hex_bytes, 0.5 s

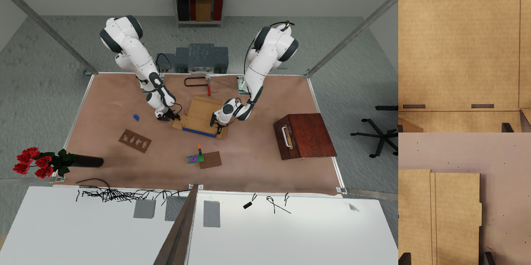R -232 1041 475, 40 91 -11, -88 42 23, 70. L 169 1021 373, -5 100 0, 24 1 97, 88. Camera 1063, -1 95 31, 100 1 0

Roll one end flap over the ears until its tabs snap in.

80679480B800800800362800800800800800800005
